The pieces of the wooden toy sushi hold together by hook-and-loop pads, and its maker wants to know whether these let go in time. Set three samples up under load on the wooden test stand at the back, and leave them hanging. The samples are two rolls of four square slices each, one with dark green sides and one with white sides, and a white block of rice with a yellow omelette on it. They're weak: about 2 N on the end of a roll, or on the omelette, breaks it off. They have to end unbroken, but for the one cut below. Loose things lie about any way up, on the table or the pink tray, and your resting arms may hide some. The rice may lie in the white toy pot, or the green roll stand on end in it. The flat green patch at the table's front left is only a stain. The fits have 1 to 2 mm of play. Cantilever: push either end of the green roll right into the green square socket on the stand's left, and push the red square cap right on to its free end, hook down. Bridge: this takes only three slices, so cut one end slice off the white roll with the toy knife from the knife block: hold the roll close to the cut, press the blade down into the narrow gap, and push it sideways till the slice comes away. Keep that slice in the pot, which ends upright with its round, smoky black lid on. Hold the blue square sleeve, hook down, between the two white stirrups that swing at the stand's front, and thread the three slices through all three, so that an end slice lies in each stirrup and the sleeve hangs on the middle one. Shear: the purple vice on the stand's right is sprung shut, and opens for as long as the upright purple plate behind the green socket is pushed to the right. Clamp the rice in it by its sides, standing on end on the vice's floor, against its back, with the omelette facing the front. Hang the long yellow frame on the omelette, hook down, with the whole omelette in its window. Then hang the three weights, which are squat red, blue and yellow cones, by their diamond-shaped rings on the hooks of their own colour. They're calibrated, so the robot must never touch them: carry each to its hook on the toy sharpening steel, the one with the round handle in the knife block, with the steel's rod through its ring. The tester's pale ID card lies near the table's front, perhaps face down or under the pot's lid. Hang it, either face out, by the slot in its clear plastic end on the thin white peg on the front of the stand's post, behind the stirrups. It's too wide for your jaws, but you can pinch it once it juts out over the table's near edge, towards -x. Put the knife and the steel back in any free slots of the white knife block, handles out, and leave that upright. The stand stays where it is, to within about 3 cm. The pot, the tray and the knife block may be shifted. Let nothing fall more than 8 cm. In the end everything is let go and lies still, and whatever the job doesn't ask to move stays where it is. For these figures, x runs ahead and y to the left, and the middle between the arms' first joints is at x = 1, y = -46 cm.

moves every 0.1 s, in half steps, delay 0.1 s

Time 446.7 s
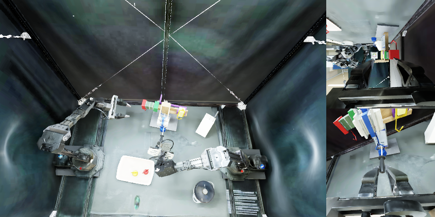C564 R505780332504545589594528482015 L458759371588548498502501600061

R487496434489492499490
R492498428495484496490
R498496426501480494490
R503498422505476494490
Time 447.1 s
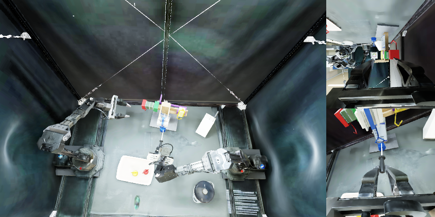C564 R504780323500550587596526485015 L458759371588548498502501600061

R508504421507472492490
R509504423507472492490
R509502423507472492490
R509504423507472492490
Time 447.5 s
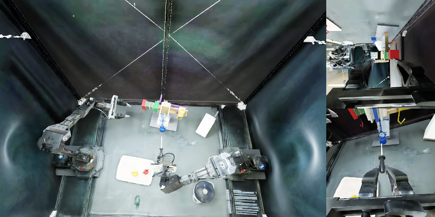C564 R506780310489547588598522500015 L458759371588548498502501600061

R510506421508470491490
R510506421508470491490
R510506421508470491490
R509508423507470492490
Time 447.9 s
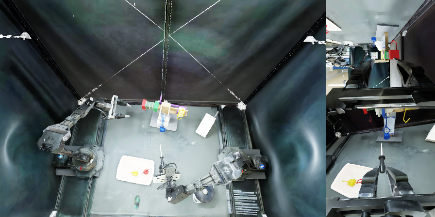C564 R507780297477544587597518517015 L458759371588548498502501600061

R508508421507468492490
R507510424508468491490
R507512424508468491490
R505514428508470491490
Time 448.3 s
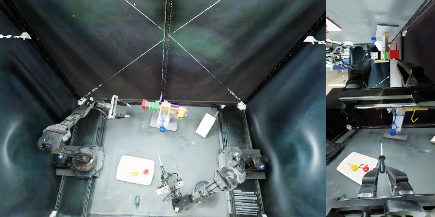C564 R509781285464542583593513534015 L458759371588548498502501600061

R505516428508470491490
R500520432508470494490
R500524434510470493490
R497530440508472491490
